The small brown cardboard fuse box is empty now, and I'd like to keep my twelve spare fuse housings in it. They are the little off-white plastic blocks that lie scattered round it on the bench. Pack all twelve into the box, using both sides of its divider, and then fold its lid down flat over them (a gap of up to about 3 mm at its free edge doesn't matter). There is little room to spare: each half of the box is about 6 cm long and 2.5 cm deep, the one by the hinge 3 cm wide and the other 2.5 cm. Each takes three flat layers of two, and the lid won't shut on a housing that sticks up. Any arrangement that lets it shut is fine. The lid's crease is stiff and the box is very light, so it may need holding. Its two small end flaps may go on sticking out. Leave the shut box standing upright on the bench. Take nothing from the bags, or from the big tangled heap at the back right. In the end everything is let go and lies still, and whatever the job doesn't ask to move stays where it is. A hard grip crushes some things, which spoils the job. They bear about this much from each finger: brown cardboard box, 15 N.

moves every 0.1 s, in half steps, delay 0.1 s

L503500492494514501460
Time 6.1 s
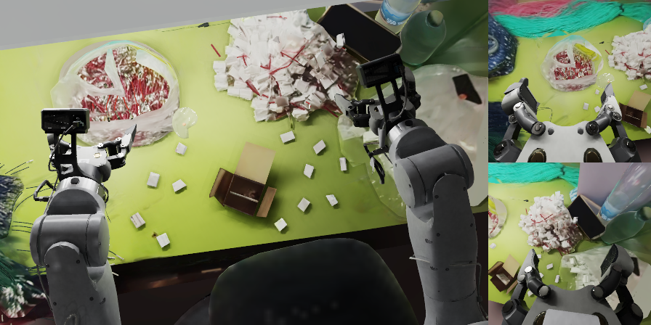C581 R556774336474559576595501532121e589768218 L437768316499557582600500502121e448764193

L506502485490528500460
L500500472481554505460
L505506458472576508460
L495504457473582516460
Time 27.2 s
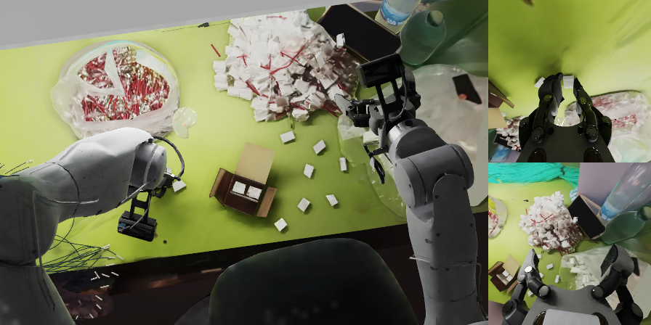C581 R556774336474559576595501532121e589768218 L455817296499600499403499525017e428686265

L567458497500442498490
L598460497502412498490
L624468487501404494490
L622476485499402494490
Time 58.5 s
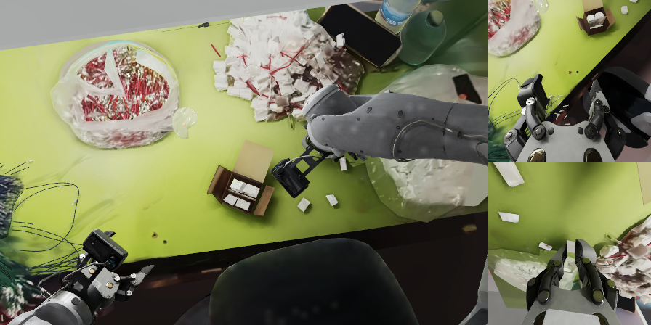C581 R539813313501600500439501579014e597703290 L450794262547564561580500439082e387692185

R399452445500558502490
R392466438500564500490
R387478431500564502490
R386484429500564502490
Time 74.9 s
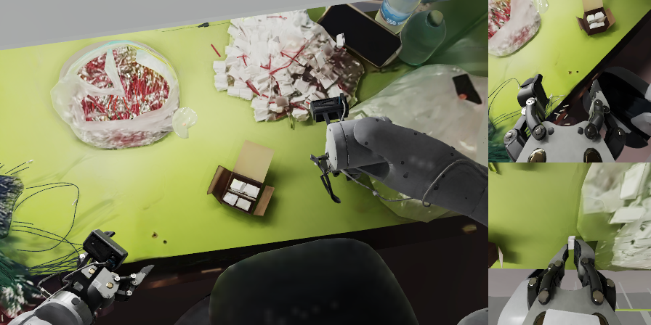C581 R548814301502600500598498522009e614737268 L450794262547564561580500439082e387692185

R370468449505426493492e407476576
R368470450505422493492e393470574
R372474453507422493492
R372480453509424495492
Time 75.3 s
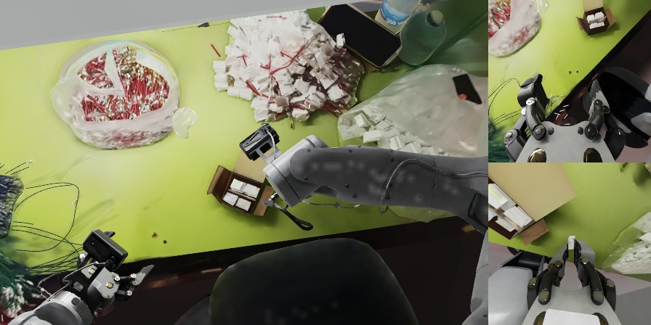C581 R525808292506600505574492566009e598734280 L450794262547564561580500439082e387692185

R391490458507436497492
R411498463507448497492e405472523
R445508479507470497492e436470518
R471514493505482497492
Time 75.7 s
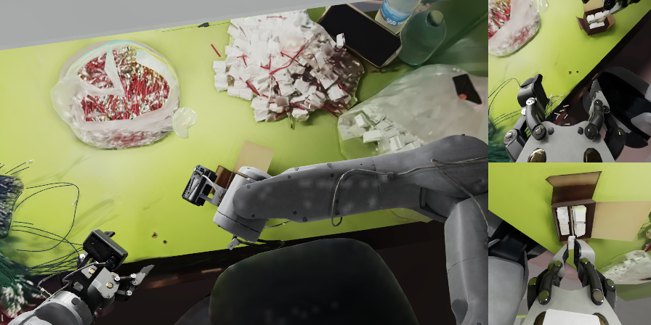C581 R505807284505599511542488590009e579731285 L450794262547564561580500439082e387692185

R492512501502494498492
R498504500
hold
hold
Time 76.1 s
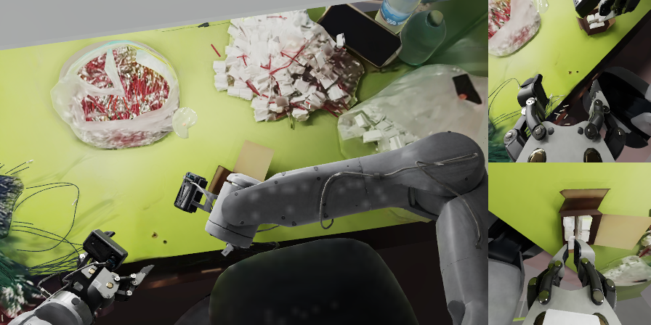C581 R503809284505599513537486592009e575729286 L450794262547564561580500439082e387692185

R500502498
R501504496
R501504496
Re497484508
Re497484508
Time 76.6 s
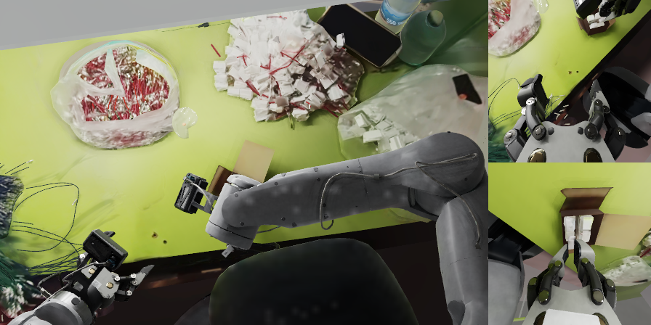C581 R503809283505599513537486592009e575729286 L450794262547564561580500439082e387692185

R499498504
hold
hold
R500498500500498500531
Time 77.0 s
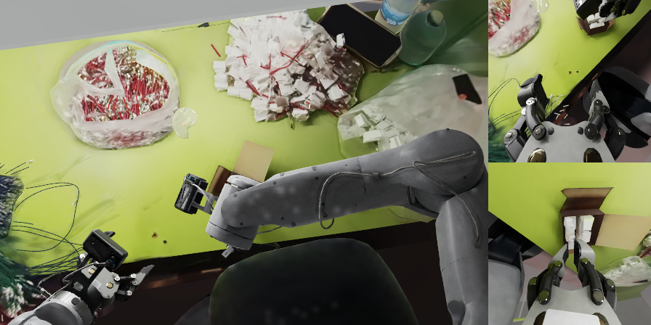C581 R503809283505599513537486592009e575728287 L450794262547564561580500439082e387692185

R500498500500498500531
R500498500500500500525
R502500500500500500507e497482508
Re497484508
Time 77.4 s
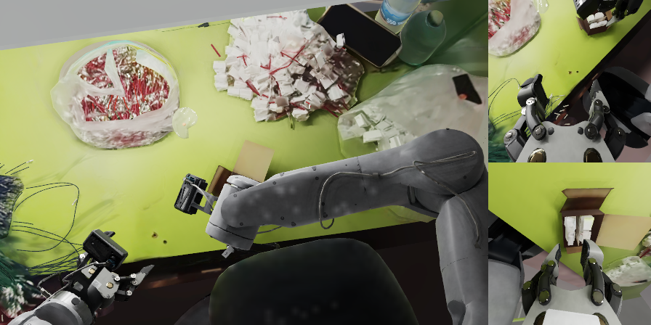C581 R503809283505599513537486592039e574728287 L450794262547564561580500439082e387692185

R499498504
hold
hold
hold
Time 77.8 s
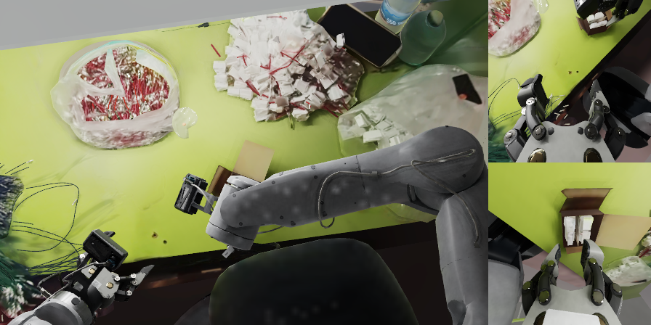C581 R503809283505599514536486592039e574726287 L450794262547564561580500439082e387692185

hold
hold
hold
hold
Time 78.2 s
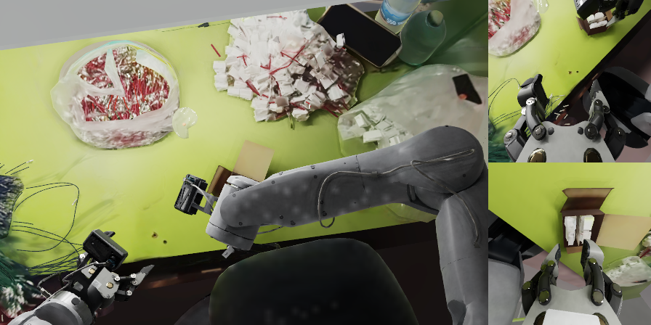C581 R503809283505599513536486592039e575725288 L450794262547564561580500439082e387692185

R503486509502492502509
R503472517505482507509
R507468546515454521506 L516502515
R511472569521430534500e604446511 L530502527502500498500
R526480579518426539500e632444497 L564500555505502495500
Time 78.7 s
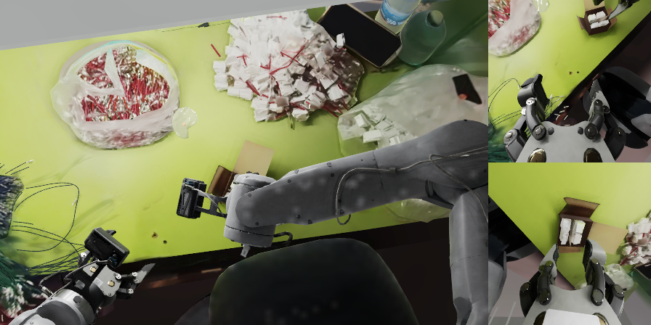C581 R502804289489597519513482598048e582721289 L451795264546564562580500440082e387694188

R531482586514424541500 L587504575505504495500
R534484589504426541500 L602508585507506495500
R532486590498434538500 L601514587507504495500
R531494570498464522500e539498482 L565510551505502497500
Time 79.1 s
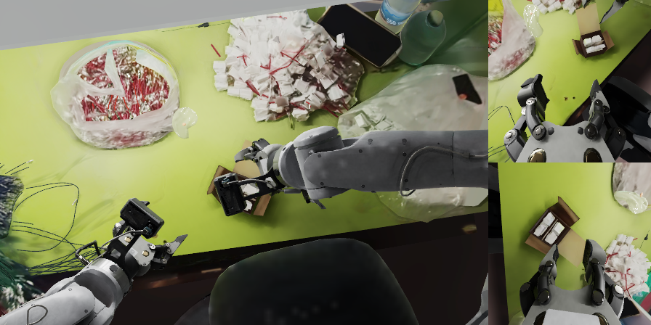C581 R503800303449586505463472589048e604712286 L467796278549560563579500439082e387704205

R521498558495468519500e507510495 L561518548505502497500e524552554
R509498534491466519500 L537518532e517538533
R520498562488454524500 L559518546503502494500
R515498559481446527500 L557532552
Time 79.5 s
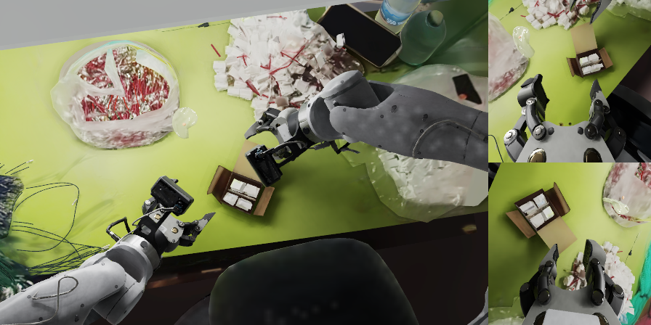C581 R506799313437576486445469577048e605713286 L478799288550557564579500438082e391714218

R521506568478440525500e348524536 L564534553505502497500
R520518550481454515500e356530527 L539532533
R517524533487466508500e372536514 L522528516
R511518520492480501500e416528505 L505514507
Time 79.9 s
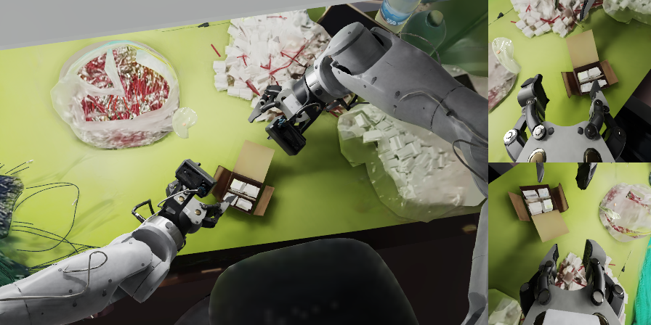C581 R508800321434564462431466564048e591715290 L488805296552555565578500438082e398722227

R501514508499496496500 L502504502e501508494
R496504499
hold
hold
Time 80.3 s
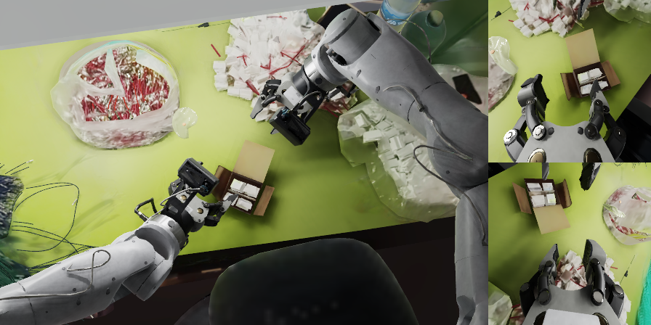C581 R509801322436564457427468561048e581718290 L489806296552555565578500438082e399723227

hold
R496510497 L498510502
R492520497500498500500 L495518503
R486528488 L500518502
R481530481 L506514501
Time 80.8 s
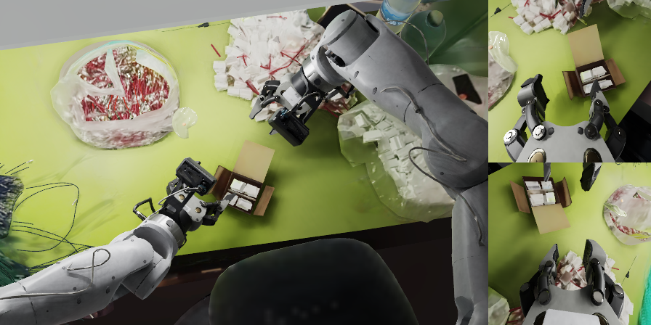C581 R508803322436564457427468561048e580720290 L487808297551556565579500438082e399724227

R480524473 L506510501
R478516470 L504508501
R482500471 L504504501
R488490476 L502504498
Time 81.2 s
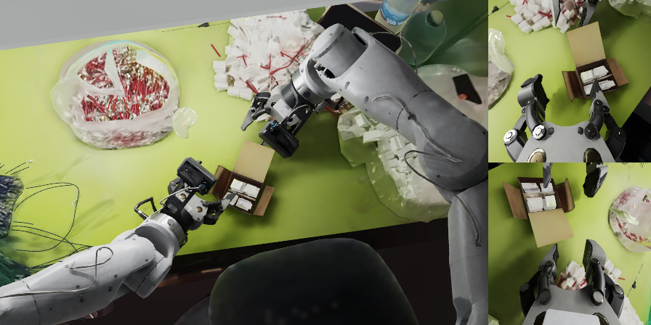C581 R504808317437564457427468560048e580721289 L488810297552555566578500438082e400725228

R491472480 L503504496
R493458483 L501504496
R493452479 L501504496
R492452474 L500502498
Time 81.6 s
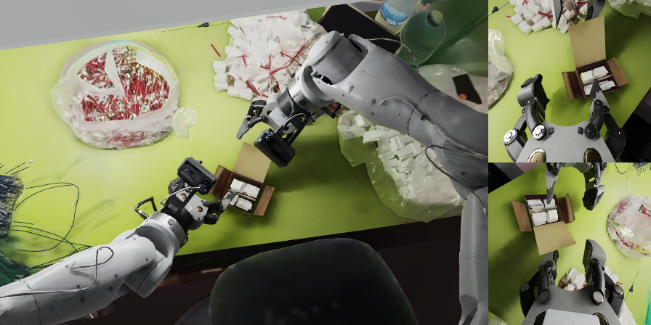C581 R502803312437564457427469560048e586718290 L488810297552555566578500438082e400725228

R490458464 L500502498
R487464455
R484476449
R484484449
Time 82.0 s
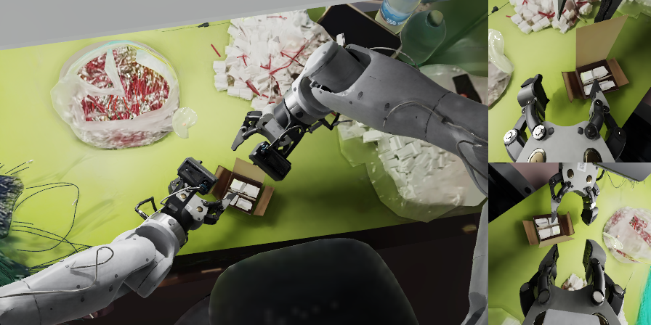C581 R499796305437564457427468560048e593714290 L488810297552555566578500438082e400725228

R487496455e510488500
R490502460e504488501
R495508471
R494508477
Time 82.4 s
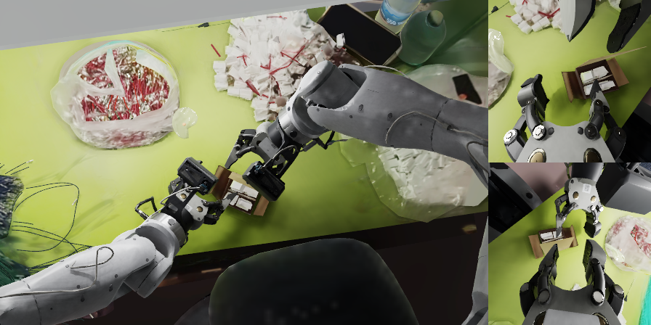C581 R497795297436564457427468560048e595712289 L488810297552555566578500438082e400725228

R496510485 L499492496
R496510485 L495484493
R496510485 L480472474
R495512483 L465460464
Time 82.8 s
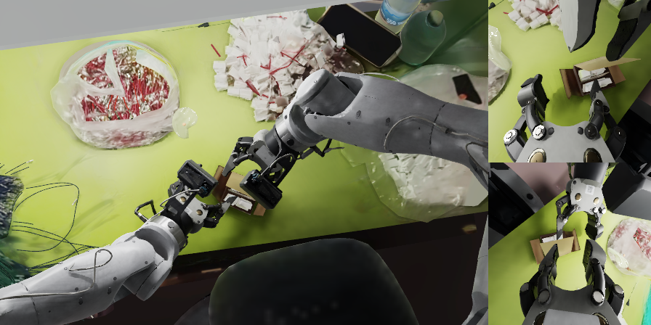C581 R496797294436564457427468560048e595713289 L487809295552556564578499438082e398724226

R493520479 L450464445
R492526476 L442468434
R494530477 L444476434
R495532479 L451482441e477466431
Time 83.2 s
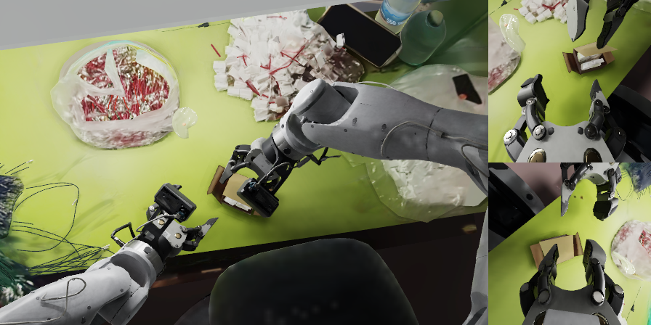C581 R494800290436564457427468560048e594715289 L477804283552556565578500438082e392716216

R496532485 L466486460e484476447
R498530489 L476490476
R499522494 L491488494
R501516494 L498490502
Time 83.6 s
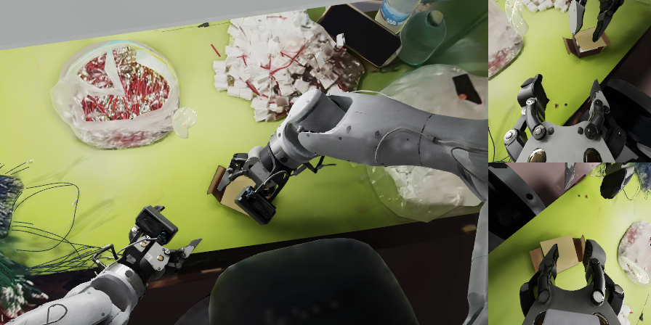C581 R493806288436564457427468560048e593718289 L471803275551557565579499438082e389711207

R500510498 L503490505
R500506498 L501492504
L501492504
L501492504
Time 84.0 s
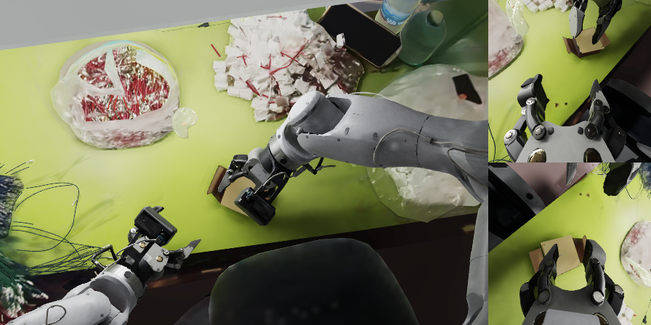C581 R493807288436564457427468560048e592719288 L471803274551556565579499438082e388711206

L501494504
L499496504
L499496504
hold
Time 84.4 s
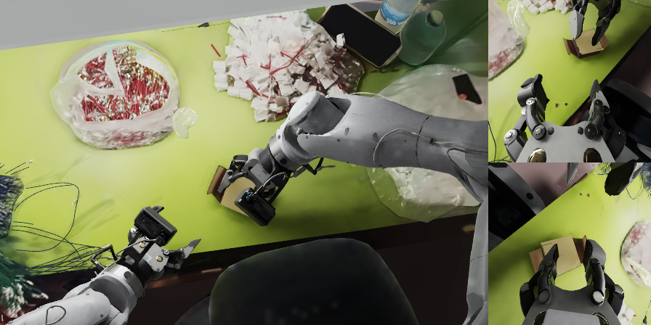C581 R493807288436564457427468560048e592719288 L471802275552556565578500438082e388711206

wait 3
R502490500
R502482500
R516462513
R528444525
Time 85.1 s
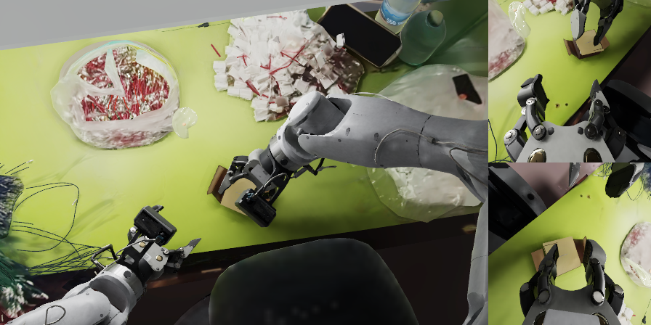C581 R494805287437564456426469560048e593718288 L471802275552556565578500438082e388711206

R548442542
R561450550
R570468554
R571476552
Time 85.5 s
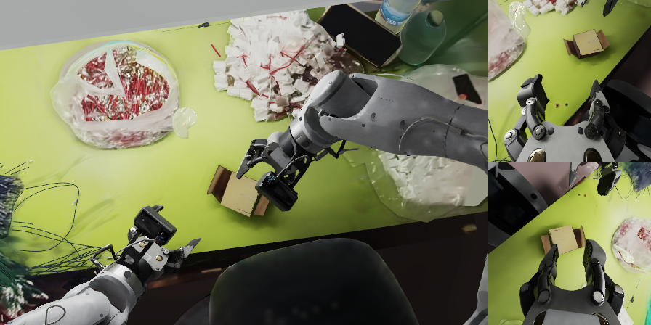C581 R504796294437564456426468560048e600711288 L471802275552556565578500438082e388711206

R552488541
R534494528
R514496512
R505498507
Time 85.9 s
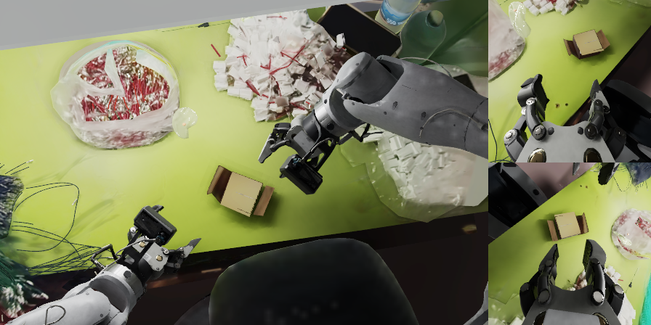C581 R513794300437564456427468560048e605708287 L471802275552556565578500438082e388711206

R502498502
hold
hold
hold
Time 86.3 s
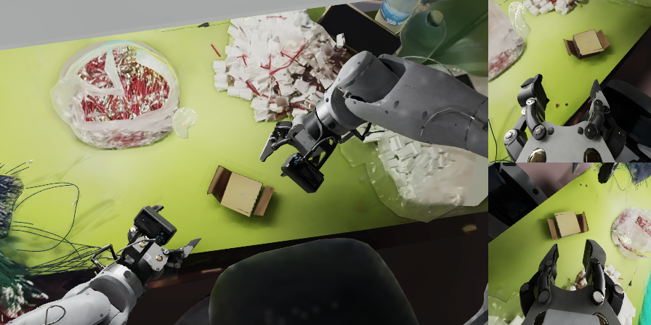C581 R513794301437564457427468560048e605708287 L471802275552556565578500438082e388711206

hold
hold
hold
hold
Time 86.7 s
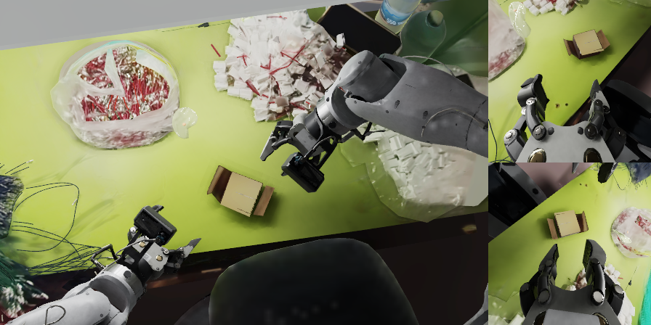C581 R513793301437564457427468560048e605708287 L471802275552556565578500438082e388711206

hold
hold
hold
hold
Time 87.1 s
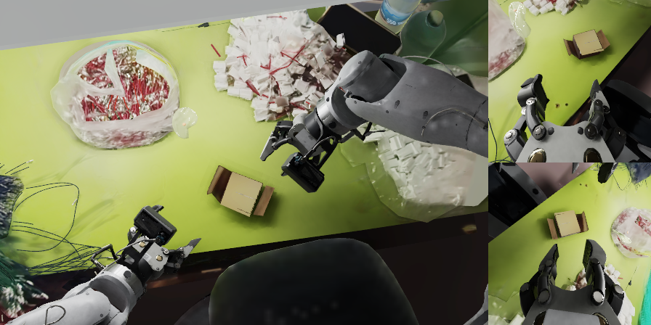C581 R513793301437564457427468560048e605708287 L471802275552556565578500438082e388711206

done
